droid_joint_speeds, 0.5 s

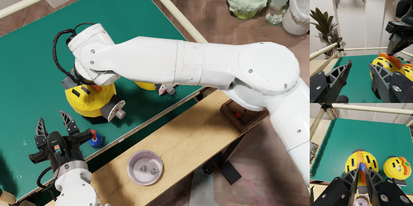R joints 4 -80 1 -63 148 39 -69, 606 23 242, 46 6 -88, 13 -99 0, 18. L joints 77 -48 -58 -121 -51 23 40, 536 153 236, 97 -12 -21, -12 -99 -1, 44. Camera 141 101 964, 36 -23 -90, -54 -84 0

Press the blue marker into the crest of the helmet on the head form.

[0.03, -0.01, -0.07, 0.01, 0.01, -0.02, 0.05, 0.65, 0.00, 0.00, 0.00, 0.00, 0.00, 0.00, 0.00, 0.48]
